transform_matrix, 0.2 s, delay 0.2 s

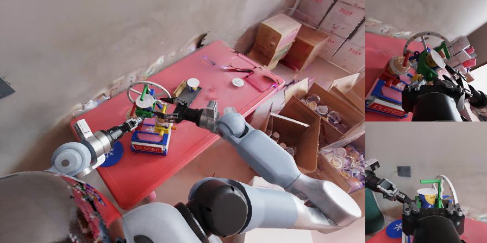R 419 -303 278, 86 51 -10, 51 -86 0, 69. L 420 -230 253, 31 -86 -41, -49 -51 71, 16. Camera -22 -100 883, 44 -33 -83, -59 -81 0
right matrix: 0.090 0.509 0.856 0.419 0.054 -0.861 0.507 -0.303 0.995 0.001 -0.104 0.278; gripper: 0.069
left matrix: 0.817 -0.489 0.305 0.420 0.018 -0.507 -0.862 -0.230 0.576 0.710 -0.406 0.253; gripper: 0.016

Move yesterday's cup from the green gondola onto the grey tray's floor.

right matrix: 0.088 0.509 0.857 0.425 0.053 -0.861 0.506 -0.297 0.995 0.001 -0.103 0.278; gripper: 0.070
left matrix: 0.817 -0.488 0.305 0.420 0.019 -0.507 -0.862 -0.230 0.576 0.710 -0.406 0.253; gripper: 0.000
